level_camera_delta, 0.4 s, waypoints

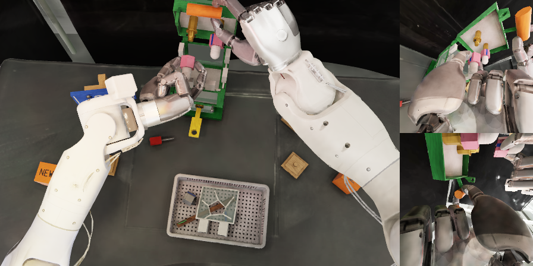R 29 571 414, -71 30 64, -7 87 -49, 19, tips -46 -79 197, -44 -106 196, -25 -77 96, -5 -80 91, 13 -87 82. L -27 679 370, 30 -3 95, 95 -10 -30, 26, tips -45 78 195, -44 113 195, -25 77 98, -4 79 93, 14 85 83. Camera 950, 0 95 30, 100 0 0

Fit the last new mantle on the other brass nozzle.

R500500500500500500481t500500500i500500500r500500500 L499498508501504503485t500500500i500500500m500500500r500500500
